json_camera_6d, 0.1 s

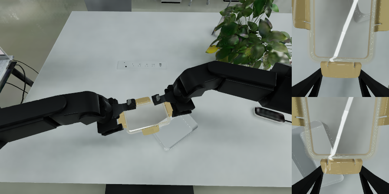R 102 44 513, -19 52 83, -25 -85 47, 62. L -100 89 484, 31 38 87, 25 85 -46, 62. Base. Camera 593, 0 -49 -87
{"right": {"position": [0.102, 0.044, 0.513], "rotation": [-0.948, 0.120, -0.295, -0.253, -0.847, 0.467], "gripper": 0.062}, "left": {"position": [-0.100, 0.089, 0.484], "rotation": [0.918, -0.362, -0.164, 0.254, 0.852, -0.458], "gripper": 0.062}, "base": [0.000, 0.000, 0.000]}

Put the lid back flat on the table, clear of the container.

{"right": {"position": [0.086, 0.046, 0.514], "rotation": [-0.963, 0.074, -0.261, -0.195, -0.856, 0.478], "gripper": 0.051}, "left": {"position": [-0.118, 0.079, 0.490], "rotation": [0.927, -0.318, -0.200, 0.195, 0.862, -0.468], "gripper": 0.052}, "base": [0.000, 0.000, 0.001]}
